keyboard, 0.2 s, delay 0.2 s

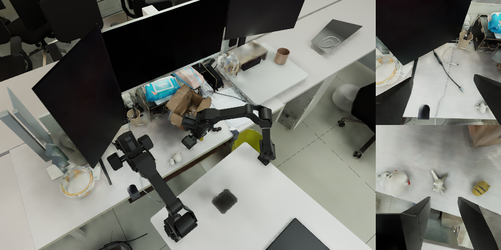R 33 1133 695, -24 97 10, 66 8 75, 38. L -262 930 527, -45 66 60, 80 -2 61, 85. Camera 1230, 0 82 57, 100 0 0

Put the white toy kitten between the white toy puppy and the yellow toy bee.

R> d17 r19 s4
